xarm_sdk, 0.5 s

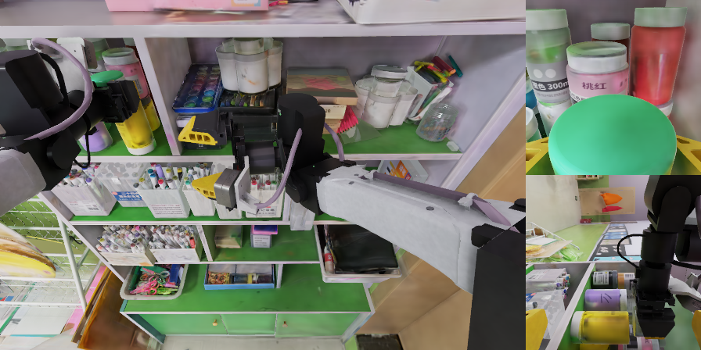R 372 125 361, -9 100 -1, 2 1 100, 94. L 532 309 420, 100 1 -6, 1 -100 2, 59. Camera 72 8 617, 73 0 -69, 0 -100 -1
right.set_servo_cartesian([371.9, 124.6, 361.2, 90.4, -1.4, -174.6])
right.set_gripper_position(850)
left.set_servo_cartesian([531.7, 309.0, 419.7, 163.0, -86.4, 17.5])
left.set_gripper_position(529)

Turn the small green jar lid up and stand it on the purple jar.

right.set_servo_cartesian([371.8, 124.5, 361.0, 90.5, -1.4, -174.6])
left.set_servo_cartesian([454.7, 302.0, 425.6, 155.1, -88.1, 21.6])
left.set_gripper_position(421)
